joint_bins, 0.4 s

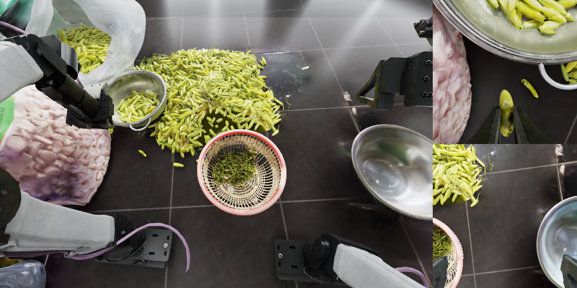R joints -14 74 90 -79 -7 -12, 272 -276 317, 48 1 -88, 0 -100 -1, 90. L joints 21 96 73 -62 0 6, 296 346 135, 9 4 -100, 26 -96 -1, 10. Camera 48 -2 562, 43 6 -90, 7 -100 -4

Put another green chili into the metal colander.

128 128 128 128 128 128 255 123 171 183 117 131 155 19
